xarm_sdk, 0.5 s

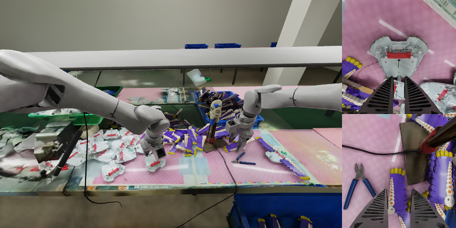R 609 -339 22, 13 0 -99, 97 22 13, 62. L 559 144 31, 36 21 -91, -49 87 1, 27. Base. Camera 42 25 618, 84 0 -54, -1 -100 -2
right.set_servo_cartesian([608.6, -339.1, 21.6, 172.6, 1.6, 102.3])
right.set_gripper_position(441)
left.set_servo_cartesian([558.6, 144.3, 31.5, 179.6, 24.8, -151.0])
left.set_gripper_position(193)
base.move(0.0, 0.0, 0.0)

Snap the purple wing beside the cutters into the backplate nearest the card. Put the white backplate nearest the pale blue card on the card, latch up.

right.set_servo_cartesian([607.6, -341.7, 19.7, 172.7, 1.7, 102.2])
right.set_gripper_position(161)
left.set_servo_cartesian([560.0, 145.0, 32.7, 179.7, 24.9, -150.8])
left.set_gripper_position(0)
base.move(-0.2, 0.1, 0.0)
